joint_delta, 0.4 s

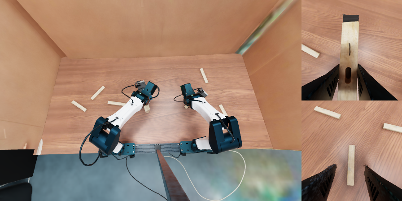R joints 13 91 49 -34 32 66, 309 -273 83, 30 -47 -83, -85 -53 0, 58. L joints -35 97 66 -39 -22 -46, 344 86 125, 48 14 -87, 27 -96 0, 35. Camera 28 25 917, 33 1 -94, -3 -100 -2

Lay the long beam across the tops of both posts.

R497530469567500497499 L499506491515502501465
